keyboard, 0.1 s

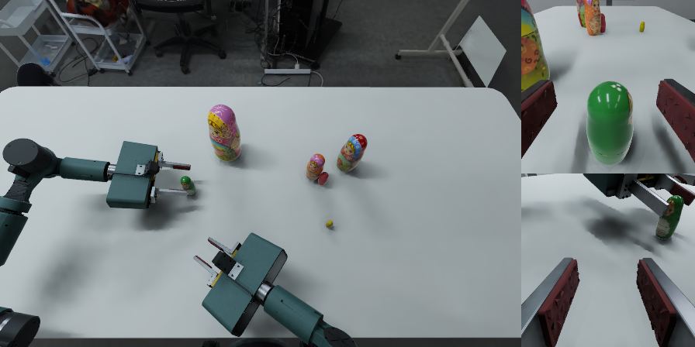R -106 518 99, -78 34 53, 56 0 83, 34. L -184 530 269, 97 26 2, 2 0 -100, 59. Base. Head 0 62. Camera 589, 0 88 47, 100 0 0

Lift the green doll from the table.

L> d2 f2 x8
